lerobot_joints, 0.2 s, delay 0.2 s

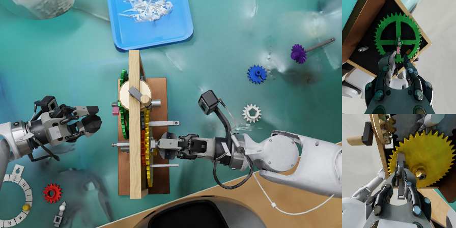R joints -70 -42 26 -98 34 -27 14, 308 3 181, 40 92 1, -1 2 -100, 15. L joints 43 -53 -24 -52 -67 10 -70, 421 130 150, 6 -97 -22, 69 -12 72, 17. Camera 233 5 946, 17 -5 -98, -30 -96 0
{"right_j1.pos": -69.9, "right_j2.pos": -42.3, "right_j3.pos": 25.6, "right_j4.pos": -98.1, "right_j5.pos": 34.5, "right_j6.pos": -27.3, "right_j7.pos": 14.5, "right_grip.pos": 13, "left_j1.pos": 43.2, "left_j2.pos": -52.6, "left_j3.pos": -24.3, "left_j4.pos": -51.9, "left_j5.pos": -67.0, "left_j6.pos": 10.3, "left_j7.pos": -69.9, "left_grip.pos": 14}

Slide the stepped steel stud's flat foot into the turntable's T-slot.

{"right_j1.pos": -69.9, "right_j2.pos": -43.3, "right_j3.pos": 25.3, "right_j4.pos": -96.1, "right_j5.pos": 34.2, "right_j6.pos": -28.5, "right_j7.pos": 14.9, "right_grip.pos": 0, "left_j1.pos": 43.2, "left_j2.pos": -52.6, "left_j3.pos": -24.3, "left_j4.pos": -51.9, "left_j5.pos": -67.0, "left_j6.pos": 10.3, "left_j7.pos": -69.9, "left_grip.pos": 14}
